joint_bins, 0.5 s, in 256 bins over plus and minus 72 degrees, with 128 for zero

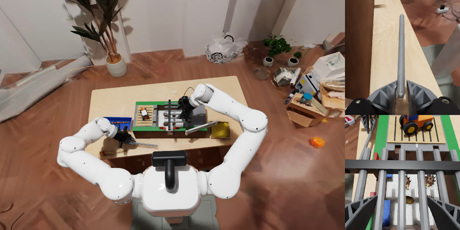R joints 12 -49 -26 -83 62 21 50, 477 -54 204, 2 59 -81, 100 -4 0, 64. L joints 1 -31 42 -74 -50 -27 -58, 364 242 53, -13 -68 -72, -99 17 2, 9. Camera -173 -20 1273, 52 0 -86, -4 -100 -2

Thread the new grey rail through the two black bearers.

128 128 128 128 128 128 128 145 104 148 120 102 129 159 117 0
